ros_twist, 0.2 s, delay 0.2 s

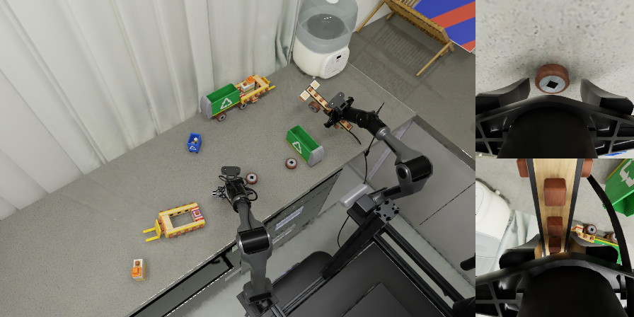R 394 -370 197, 80 -1 -60, -16 96 -24, 31. L 375 154 34, 32 -20 -93, 56 83 1, 72. Camera -135 486 1302, 43 -30 -85, -58 -81 0

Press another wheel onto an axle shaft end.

right_twist: {linear: {x: 0.000, y: 0.000, z: 0.000}, angular: {x: 0.00, y: 0.00, z: 0.00}}
right_gripper: {position: 0.000}
left_twist: {linear: {x: 0.002, y: 0.000, z: -0.010}, angular: {x: 0.00, y: 0.00, z: 0.00}}
left_gripper: {position: 0.072}
